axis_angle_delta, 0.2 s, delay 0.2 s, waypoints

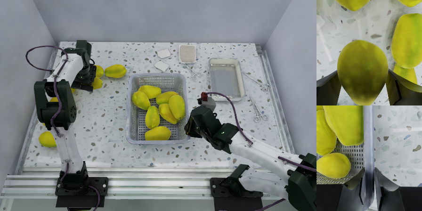R 222 -119 96, 65 26 -71, 2 -94 -33, 14. L 447 321 77, 19 28 -94, 98 -6 18, 66. Camera -159 7 962, 49 0 -87, 1 -100 0

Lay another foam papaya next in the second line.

right position: 0.0 0.0 -0.1; rotation: 0.46 0.22 0.86 0.4; gripper: 0.0
left position: 0.8 1.5 -3.1; rotation: 0.63 -0.20 0.75 3.5; gripper: 3.6
